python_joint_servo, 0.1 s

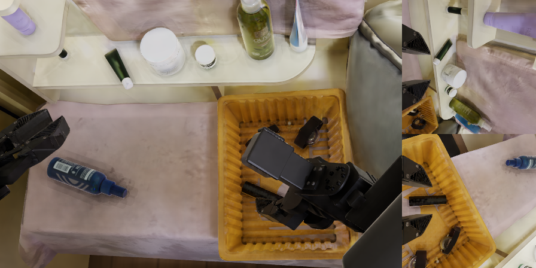R joints 8 -56 18 -142 -23 64 30, 300 -145 88, 19 49 -85, 90 -43 -4, 43. L joints 34 29 19 -147 55 49 -5, 365 172 209, 74 -52 -43, -40 -85 35, 41. Camera 144 -202 866, 29 21 -93, 6 -98 -20
right.servo_j([0.136, -0.973, 0.307, -2.483, -0.401, 1.124, 0.531])
right.gripper.move(0.043)
left.servo_j([0.596, 0.502, 0.324, -2.564, 0.951, 0.854, -0.086])
left.gripper.move(0.041)

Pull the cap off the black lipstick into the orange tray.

right.servo_j([0.079, -0.987, 0.361, -2.464, -0.390, 1.131, 0.569])
right.gripper.move(0.042)
left.servo_j([0.595, 0.502, 0.324, -2.560, 0.956, 0.853, -0.090])
left.gripper.move(0.040)
